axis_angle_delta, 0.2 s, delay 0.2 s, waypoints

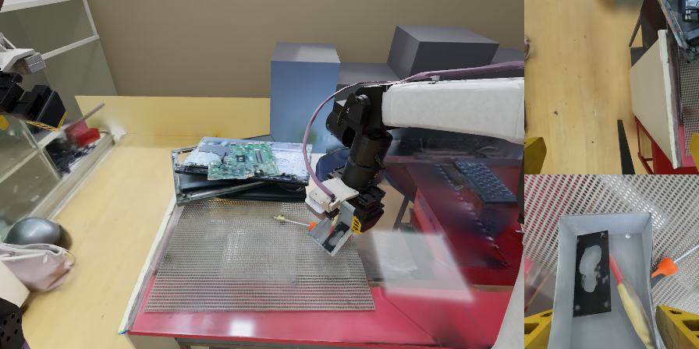R 303 -173 114, -4 11 -99, 75 66 4, 59. L 272 386 306, 43 0 -90, 1 -100 1, 94. Camera -110 -54 525, 79 9 -61, 11 -99 0

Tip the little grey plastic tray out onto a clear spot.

right position: 0.5 3.1 1.1; rotation: -0.65 -0.64 0.41 30.5; gripper: 5.6
